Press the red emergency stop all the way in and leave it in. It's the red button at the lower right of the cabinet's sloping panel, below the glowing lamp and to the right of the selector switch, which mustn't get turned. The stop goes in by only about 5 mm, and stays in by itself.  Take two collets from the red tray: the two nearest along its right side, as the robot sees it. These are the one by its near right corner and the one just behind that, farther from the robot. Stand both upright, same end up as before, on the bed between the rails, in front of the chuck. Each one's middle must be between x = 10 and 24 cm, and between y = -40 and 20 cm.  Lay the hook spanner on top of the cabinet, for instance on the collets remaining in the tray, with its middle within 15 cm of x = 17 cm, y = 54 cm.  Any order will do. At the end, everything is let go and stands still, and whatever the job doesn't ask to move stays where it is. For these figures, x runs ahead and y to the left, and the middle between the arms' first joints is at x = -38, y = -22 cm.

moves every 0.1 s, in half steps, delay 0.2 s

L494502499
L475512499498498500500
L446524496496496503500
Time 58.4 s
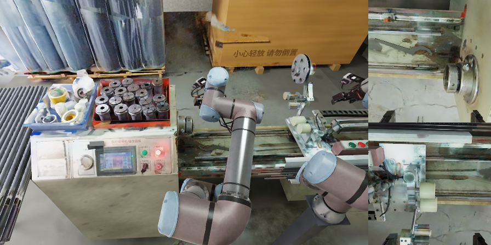C546 R701680462498588547400501495087 L531680454499588548400503494087

L413540491493492503500
L377556483491488504500
L345570469491486504500
L317582452488484502500
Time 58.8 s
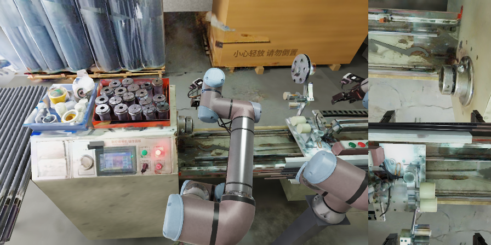C546 R701680462498588547400501495087 L524683454497588547400501491087

L299590431490482502500
L289596411490482500500
L287598389492482500500
L337576407494486499500
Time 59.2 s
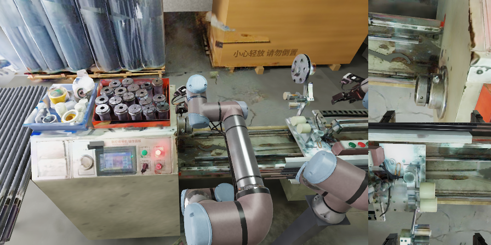C546 R701680462498588547400501495087 L502693448493590542401500485087

L347574395496486499500
L358570387498486498500
L362570376500486498500
L374566374500486500500
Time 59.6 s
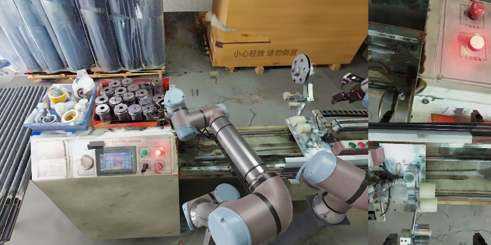C546 R701680462498588547400501495087 L481703436491591539402499478087

L396556386502488500500
L424544411502490500500
L452528440
L473518465
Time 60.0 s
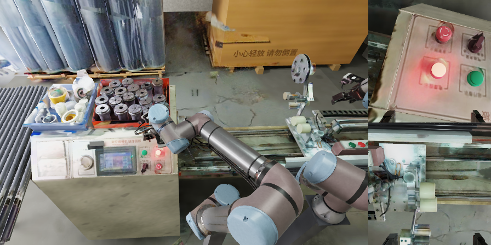C546 R701680462498588547400501495087 L467709423489591539404500473087

L486510482
L494504491
L497502496
hold
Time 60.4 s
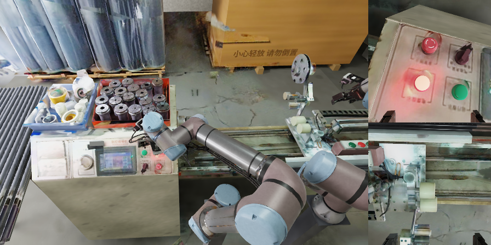C546 R701680462498588547400501495087 L463712417488591539404500471087

hold
hold
hold
L504508491499500496460
L507516482498500492460
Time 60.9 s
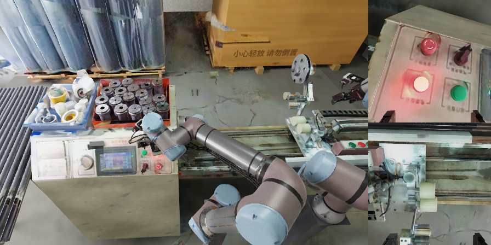C546 R701680462498588547400501495087 L463712417488591539404500471087

L509524474498500488460
L510530469497498486490
L512532467497498486460
L512534465499498486460
